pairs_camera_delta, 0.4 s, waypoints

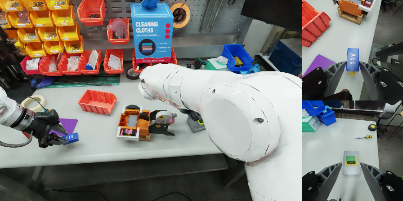R 193 50 706, 63 34 69, 29 72 -63, 48. L -344 149 660, 42 52 74, 35 66 -66, 32. Camera 658, 0 -69 -73

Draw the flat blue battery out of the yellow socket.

R: position x=+5 y=-3 z=+6 rotation rx=-1.8 ry=+1.8 rz=-2.7 grip=-1 | L: position x=-29 y=+20 z=+13 rotation rx=+1.3 ry=+6.6 rz=+4.7 grip=-32
